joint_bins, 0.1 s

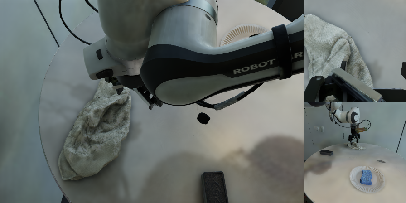R joints -2 22 -1 -94 0 117 -72, 670 -40 82, 2 1 -100, -93 37 -2, 87. Camera 604 233 616, 4 -45 -89, -100 -9 0

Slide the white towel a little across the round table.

129 134 129 138 127 124 125 254
